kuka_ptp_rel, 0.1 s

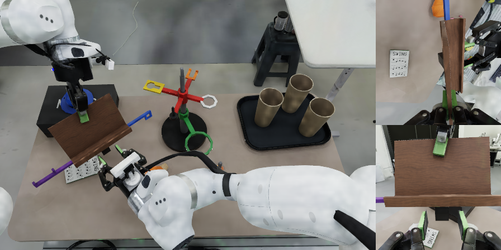R joints 28 12 38 -120 -139 137 145, 378 225 235, 76 63 -12, 64 -77 0, 53. L joints 11 11 -22 -81 -8 61 42, 448 288 328, -53 -10 -84, -68 -54 49, 6. Camera -1 -8 982, 54 0 -84, -2 -100 -1

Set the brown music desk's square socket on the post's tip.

R: PTP_REL {A1 0.03, A2 1.13, A3 -0.15, A4 1.04, A5 -0.34, A6 0.12, A7 -0.43}
R: GRIP(52.5)
L: GRIP(0.0)
